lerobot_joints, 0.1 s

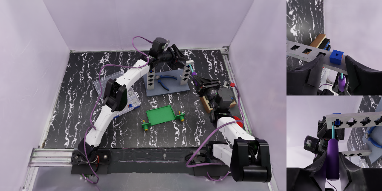R joints -2 61 18 39 -15 90, 344 -234 214, 97 24 -7, -7 0 -100, 22. L joints -37 149 143 -18 31 -73, 473 -194 195, 31 -88 -35, 6 -35 94, 45. Camera -186 13 939, 51 2 -86, 1 -100 -2
{"right_j1.pos": -1.7, "right_j2.pos": 61.3, "right_j3.pos": 18.2, "right_j4.pos": 39.3, "right_j5.pos": -15.3, "right_j6.pos": 90.5, "right_grip.pos": 25, "left_j1.pos": -37.0, "left_j2.pos": 149.5, "left_j3.pos": 143.4, "left_j4.pos": -18.3, "left_j5.pos": 31.1, "left_j6.pos": -73.1, "left_grip.pos": 52}

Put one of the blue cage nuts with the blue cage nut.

{"right_j1.pos": -1.7, "right_j2.pos": 61.4, "right_j3.pos": 18.3, "right_j4.pos": 39.3, "right_j5.pos": -15.3, "right_j6.pos": 90.5, "right_grip.pos": 0, "left_j1.pos": -37.4, "left_j2.pos": 147.8, "left_j3.pos": 140.8, "left_j4.pos": -16.8, "left_j5.pos": 30.8, "left_j6.pos": -73.2, "left_grip.pos": 53}
